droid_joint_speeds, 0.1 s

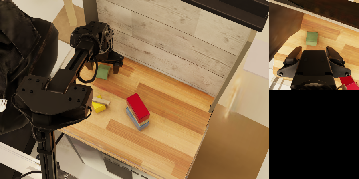R joints 13 25 10 1 55 -5, 344 80 59, -2 0 -100, 29 -96 0, 51. Camera 9 -160 886, 35 16 -92, 42 -91 0

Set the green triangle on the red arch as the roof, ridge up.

[0.00, 0.10, 0.01, 0.03, -0.13, 0.22, 0.00]
